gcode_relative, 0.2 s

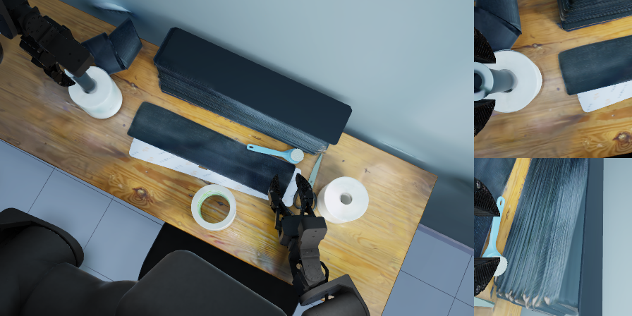R 350 -33 87, 77 50 -40, 50 -86 -12, 45. L 342 493 204, -1 -8 -100, -98 18 0, 39. Camera 161 6 1133, 17 9 -98, 44 -90 0

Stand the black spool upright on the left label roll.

T1 G91 G1 X13.1 Y-3.5 Z-6.9 A0.7 B3.6 C-6.5 S46.3
T2 G91 G1 X0.0 Y0.0 Z0.0 A0.0 B0.0 C0.0 S0.0
